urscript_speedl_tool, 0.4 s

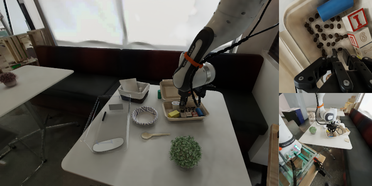R 223 553 629, 3 100 1, -45 2 -90, 20. Camera 580, -3 56 83, 100 6 0

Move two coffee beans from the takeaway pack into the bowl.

speedl(in_tool([-0.001, -0.001, 0.019, -0.01, 0.00, 0.01]), a=5)
rq_move(194)
